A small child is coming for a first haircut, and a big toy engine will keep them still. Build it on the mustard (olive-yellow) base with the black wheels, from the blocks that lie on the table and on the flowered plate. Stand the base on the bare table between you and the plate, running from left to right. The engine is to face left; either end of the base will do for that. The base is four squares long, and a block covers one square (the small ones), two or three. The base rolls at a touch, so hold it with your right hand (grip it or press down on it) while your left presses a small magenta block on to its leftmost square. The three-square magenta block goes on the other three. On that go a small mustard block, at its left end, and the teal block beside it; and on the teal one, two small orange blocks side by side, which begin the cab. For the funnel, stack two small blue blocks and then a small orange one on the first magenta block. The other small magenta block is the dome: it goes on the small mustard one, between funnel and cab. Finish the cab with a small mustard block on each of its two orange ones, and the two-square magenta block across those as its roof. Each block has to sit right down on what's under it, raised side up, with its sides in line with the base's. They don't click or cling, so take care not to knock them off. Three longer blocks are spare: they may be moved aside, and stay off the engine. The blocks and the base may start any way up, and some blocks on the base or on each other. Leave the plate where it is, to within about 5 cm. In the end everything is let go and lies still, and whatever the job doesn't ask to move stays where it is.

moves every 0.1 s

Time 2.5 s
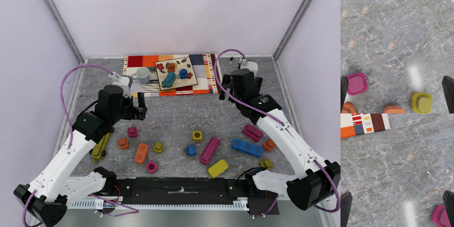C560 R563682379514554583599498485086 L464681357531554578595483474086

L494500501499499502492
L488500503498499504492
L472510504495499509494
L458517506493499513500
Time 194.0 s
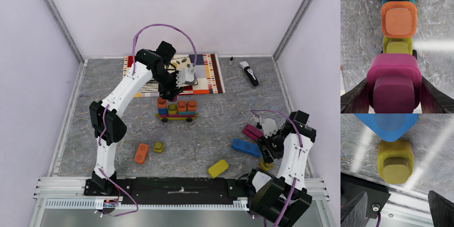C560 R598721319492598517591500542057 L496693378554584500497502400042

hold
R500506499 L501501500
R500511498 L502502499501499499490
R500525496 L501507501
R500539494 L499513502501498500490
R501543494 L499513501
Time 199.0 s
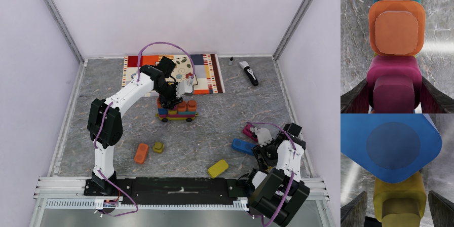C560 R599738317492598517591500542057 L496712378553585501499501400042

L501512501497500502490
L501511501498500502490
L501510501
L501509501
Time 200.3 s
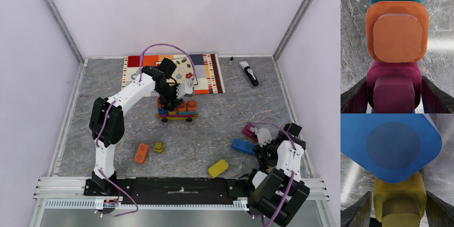C560 R599738317492598517591500542045 L496715378552585499499499400059

R500500500500500500476 L500499501500500500530
R500500500500500500483
R500500499500500500483 L500498501
R500500500500500500483 L500498501
R500500500 L500498501
L501498501
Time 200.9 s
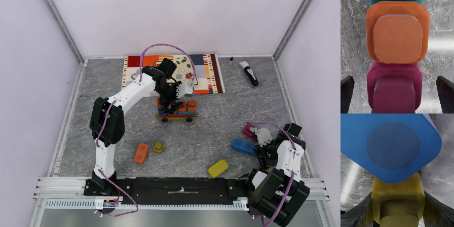C560 R599738317492598517591500542041 L496715378552585499499499400076

L500498500
L500494500501500500500
L499489499502500499500
R501495501 L499479499505500497500
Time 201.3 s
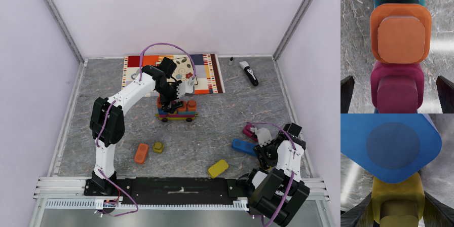C560 R599738317492598517591500542041 L496714378553585499499500400076

R502490502 L499469499507500496500
R504478505 L497452497511500493500
R505466509500499500490 L496436496514501491500
R504446513500497500490 L484422487516502490500
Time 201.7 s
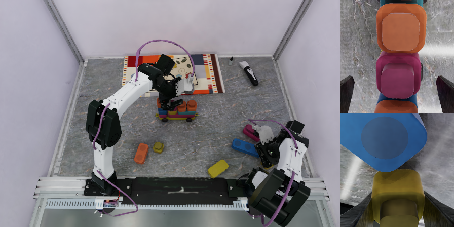C560 R600733319492598518591499542041 L496705378556582505499507400076

R501434512499495501490 L475416477516504491500
R490423517499488501490 L459425461512506493500
R481419522498481501490 L447438448508507496500
R466428534498473501490 L441463435501508499500
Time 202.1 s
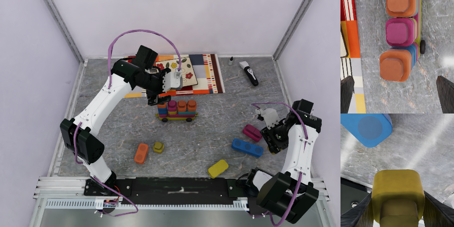C560 R600709330492597522583495555041 L485682371563576516496524403076

R458438542499469500490 L440484427495509502500
R449454549500468500490 L447507424491509502500
R446462553501470500490 L454519424488509501500
R443470555502473499490 L473540432486510499500
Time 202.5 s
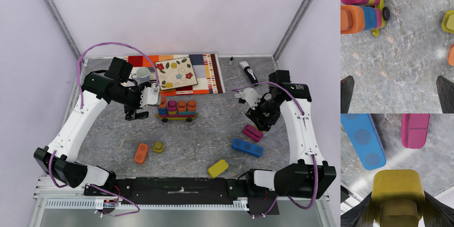C560 R584695348484597518557494582041 L468680351563577510490520402076

R440474556504475500490 L489553440485511498500
R434479553505477500490 L511569458485511497500
R430482551505479500490 L524575474487510496500
R425487546505480501490 L533566488492509495500
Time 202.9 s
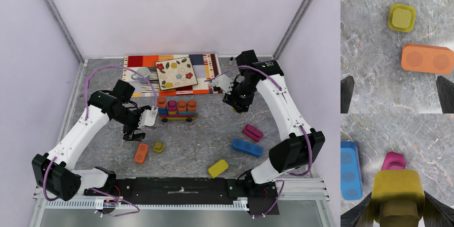C560 R562690365478596516532492594041 L467700337561579490480503402076

R422492543505481501490 L534556495495507494500
R420500535504482501490 L529542499497504494500
R418503530504483501490 L523534498498502495500
R424509522503485500490 L517524497498500495500
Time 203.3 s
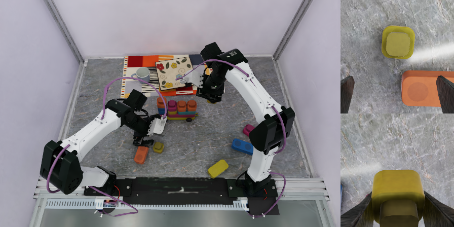C560 R536692376474596512511491599041 L474714337562577485474501403076

R431513517502487500490 L512519495498500496500
R453518510500491498490 L508514494497499497500
R469519507498495497490 L506513492496500498500
R486516504498498497490 L504510491495500499500
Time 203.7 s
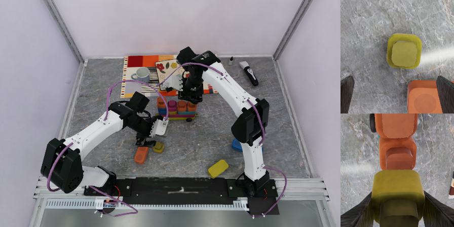C560 R520699379475597506500493600041 L476716338563576486474504403076

R494511504498500497490 L503509490495500499500
R497505502 L501508489495499499500
R498502501 L501507489495499499500
R498498501 L501507489495499499500
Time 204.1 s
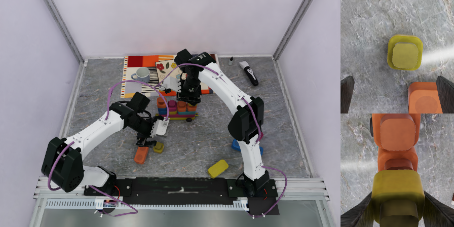C560 R519704380477597503499497600041 L476717338563576485474503403076

R498497501 L501506489495499499500
R498497500 L501505490496500499500
R498497501 L501501494
R498497501 L501499498
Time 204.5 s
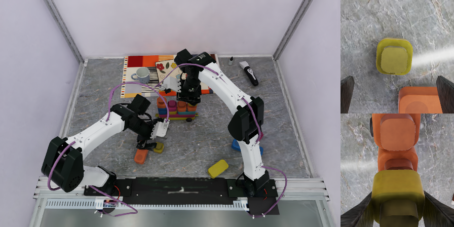C560 R519704380477597503499497600041 L477719335563575482474499403076

R498497501 L501498500
R498497501
R499497501
R499497501
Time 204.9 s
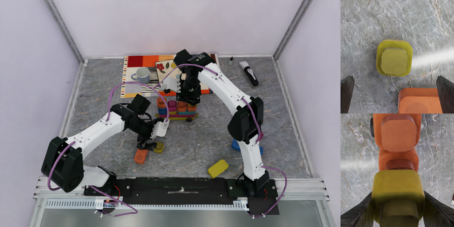C560 R519704380478597504499496600041 L477719335564575482474499403076

R500497501
R500497501
R499498501
R499498501
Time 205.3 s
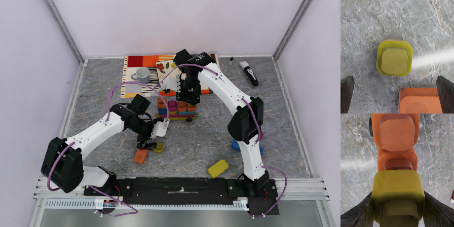C560 R519703380478597504500495600041 L477719335564575483474499403076

hold
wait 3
R501502501499500500490 L500506500500502500500
R503503503499501499490 L501511501500504500500
R502505503 L503524500500507500500
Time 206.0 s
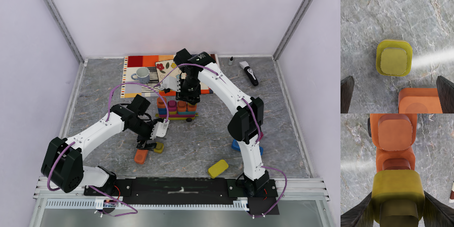C560 R519703380477597505500495600041 L477720335564575482473499404076

R503507502498501499490 L505533500500509500500
R503509501497501498490 L505532500500508500500
R503511501497501498490 L507528501501506499500
R503512501496501498490 L508521503503504498500
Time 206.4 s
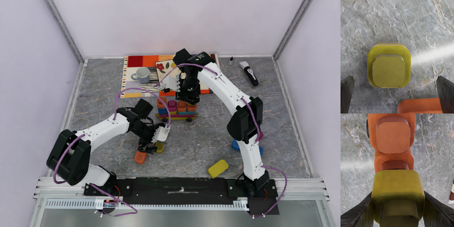C560 R519704381478597505500495600041 L477728334561576478468497405076

R504511500497501498490 L508520503502503498500
R504511500496501498490 L507519503
R504512500496501498490 L506517503
R504512500496501498490 L505513502
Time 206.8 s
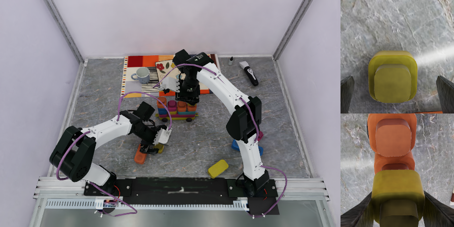C560 R519705381478598504500496600041 L478733335562575478467499406076

R504513500496501497490 L504510501
R504512500496501497490 L503509501
R504512500496501498490 L502508500
R504512501497501498490 L501507499
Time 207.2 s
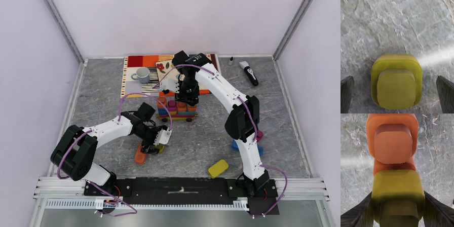C560 R518707381480598502500498600041 L479734335562575478467501406076

R504511501497501498490 L501506498
R504511500497501498490 L501505499
R505511499496501498490 L500505498
R505510499496501498490 L500505498
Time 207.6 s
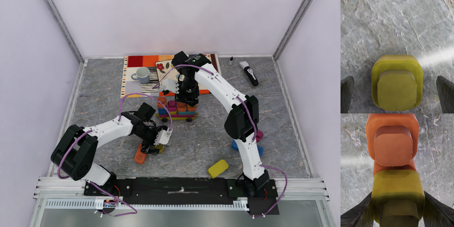C560 R518708381480598501500499600041 L479735335562575478466500406076

R505509499497501498490 L500505498
R504508500497501498490 L500503499
R504507500498501498490
R504507500
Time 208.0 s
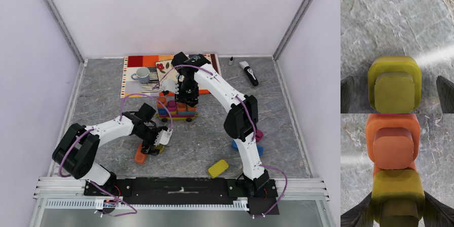C560 R518710381481598500500500600041 L479736335562575477466499406076

R503504500
R503502499
R502501499
R501501499
R501501499
R501501499
R502501499
R501501499
R501501499
R501501499
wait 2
R501501499499500500534 L500500500500500500460
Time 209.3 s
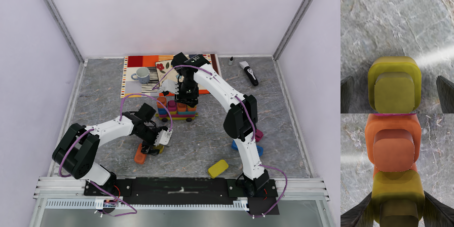C560 R519710381482598500500500600043 L479736335562575477466499406070

R501501499499499500534 L500500500500500500460
R500500499499500500529 L500500500500500500460
L500500500500500500483
R499498501 L500500500500500500483
